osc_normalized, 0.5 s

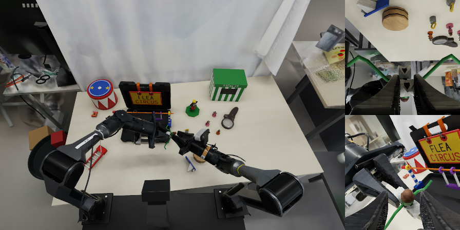R 240 -73 234, 62 78 -8, 65 -57 -51, 35. L 258 -21 221, -3 -82 -57, 100 -3 -1, 16. Camera -112 -33 950, 54 -3 -84, -5 -100 0

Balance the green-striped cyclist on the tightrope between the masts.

[0.048, 0.064, -0.010, -0.001, -0.005, -0.009, 0.28, 0.000, 0.000, 0.000, 0.000, 0.000, 0.000, 0.98]
